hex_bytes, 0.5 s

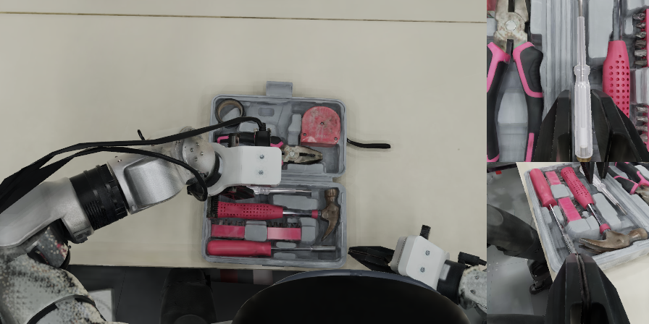R 149 676 68, -83 45 33, 37 1 93, 0. L 11 697 160, 51 86 0, -3 2 -100, 13. Camera 728, 0 96 27, 100 0 0

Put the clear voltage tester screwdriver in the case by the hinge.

800800800800800800FFF88E7E66C488380E743C4F
